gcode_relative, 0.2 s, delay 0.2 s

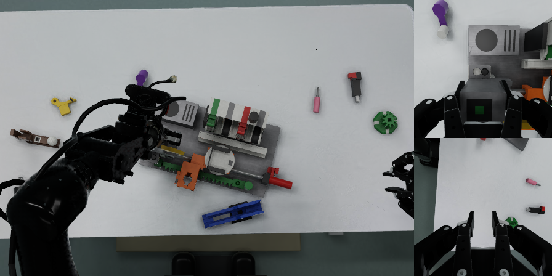R 310 -363 184, 22 26 -94, 95 15 26, 31. L 441 141 109, 24 -8 -97, -26 -97 1, 55. Camera 186 27 1243, 21 0 -98, -1 -100 0

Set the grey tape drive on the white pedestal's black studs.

T1 G91 G1 X0.0 Y0.0 Z0.0 A0.0 B0.0 C0.0 S31.3
T2 G91 G1 X0.0 Y0.0 Z0.0 A0.0 B0.2 C0.0 S67.9
